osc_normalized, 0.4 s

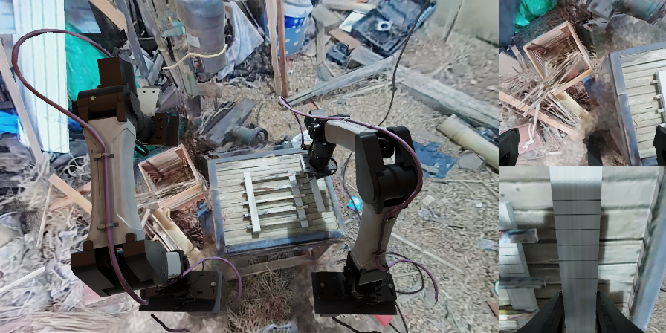R 330 -152 42, -2 2 -100, 15 -99 -2, 20. L 279 270 315, 46 -1 -89, -1 -100 0, 90. Camera -152 38 869, 53 1 -85, 1 -100 -1

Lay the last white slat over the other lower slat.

[-0.123, 0.174, -0.006, 0.002, -0.001, 0.012, 0.83, 0.000, 0.000, 0.000, 0.000, 0.000, 0.000, -1.00]
